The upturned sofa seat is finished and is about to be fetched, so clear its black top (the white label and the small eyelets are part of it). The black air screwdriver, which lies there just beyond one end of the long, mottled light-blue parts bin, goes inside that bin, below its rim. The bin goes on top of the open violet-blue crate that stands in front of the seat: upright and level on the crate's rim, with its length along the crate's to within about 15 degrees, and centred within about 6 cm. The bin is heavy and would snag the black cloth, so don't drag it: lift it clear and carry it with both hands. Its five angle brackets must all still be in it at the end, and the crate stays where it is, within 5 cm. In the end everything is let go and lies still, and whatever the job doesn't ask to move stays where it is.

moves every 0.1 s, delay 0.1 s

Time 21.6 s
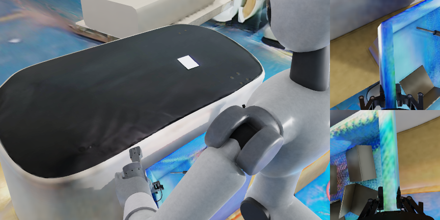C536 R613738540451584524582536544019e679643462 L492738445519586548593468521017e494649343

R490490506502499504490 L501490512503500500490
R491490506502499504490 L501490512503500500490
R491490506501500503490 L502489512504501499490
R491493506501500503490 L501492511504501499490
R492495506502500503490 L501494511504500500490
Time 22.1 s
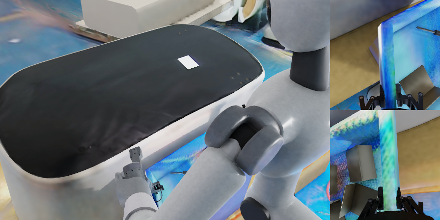C536 R613738540451584523582536543019e678643462 L492738445519586548593468520017e494649343

R491494507502499503490 L500494511504500500490
R492495507502499503490 L501495510503500500490
R492497506502499503490 L501497509503500500490
R492495507502500503490 L501496509503500500490
R492495506502500503490 L500497509503500499490
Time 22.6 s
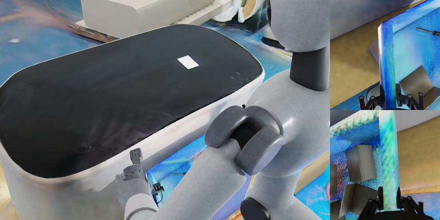C536 R614740540450584523582536544019e678644462 L492740445518586548593469521017e495649343

R492497506502500503490 L501498509503501500490
R492497506502500503490 L500497509503501500490
R493499504 L501500507
R500500500500500500490 L500500500500500500490
R500500500 L500500500
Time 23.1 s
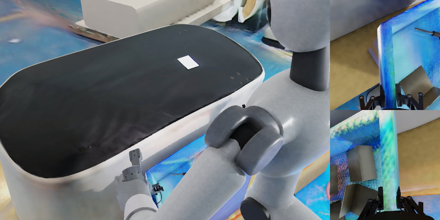C536 R613741540449583524582537544019e677644462 L492741445519585550593468520017e495650343

hold
hold
hold
R499499501501500501533 L499499501501500500533
R499499501501500501533 L499499501501500500533
R500500500500500500527 L500500500500500500528
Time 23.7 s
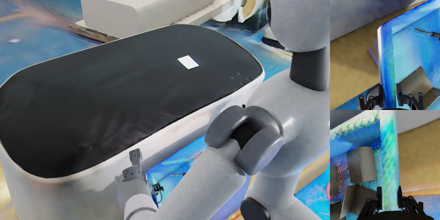C536 R613740541449582525581537545042e677644462 L492741446519584550592467520039e495650343

R501501499499500500508 L500501500500500500510
hold
hold
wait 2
R505494498 L499493496
R509487496 L497485492
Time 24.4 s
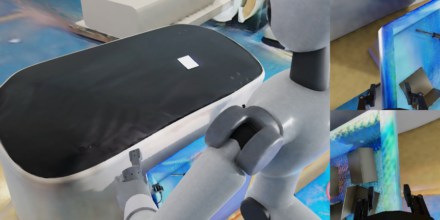C536 R613739540448582524581538544050e679643461 L492740445520584550592467519049e494648342

R516478493 L492476485
R520473490 L491471481
R522473489 L491470480
R522474489 L492471480
R518480490 L494477484
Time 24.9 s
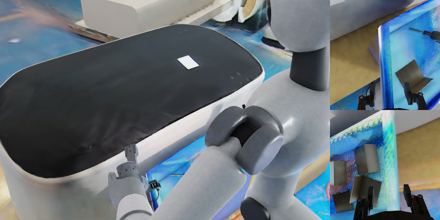C536 R621725537448582524581538544050e686635457 L489726438520584550592467520049e492640334

R514486492 L494484488
R507494494 L498492494
R503499498 L499497497
hold
L499500498
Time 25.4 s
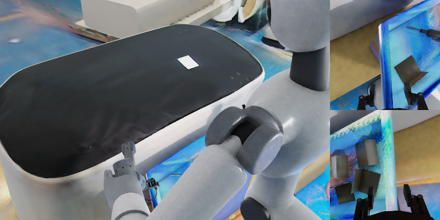C536 R624722535449582524581538544050e689631455 L488722435519584550592467519049e490635330

hold
hold
hold
hold
hold
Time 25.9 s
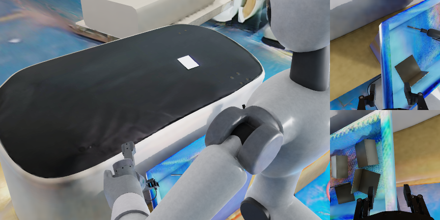C536 R624722535449582524581538544050e689630455 L488722434519584550592467520049e490635330

hold
hold
hold
hold
hold
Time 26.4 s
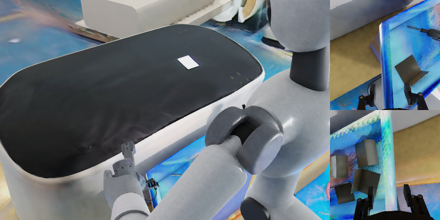C536 R624722535449582524581538544050e689630455 L487722434519584550592467520049e490635330

hold
hold
hold
hold
hold
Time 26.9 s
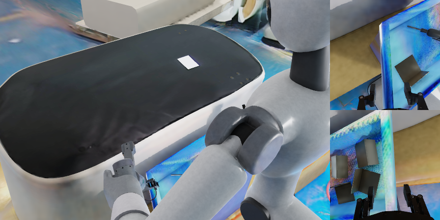C536 R624722535449582524581538544050e689630455 L487722434519584550592467520049e490635330

done
